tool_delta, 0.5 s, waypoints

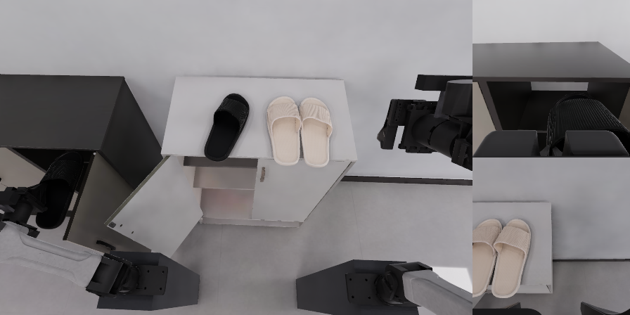R 354 525 318, 3 68 74, 100 0 -4, 73. L -608 781 308, -2 15 99, 100 2 1, 2. Camera 736, -1 89 46, 100 1 0

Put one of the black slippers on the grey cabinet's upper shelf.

R500500500500500500501 L390533676490501493498
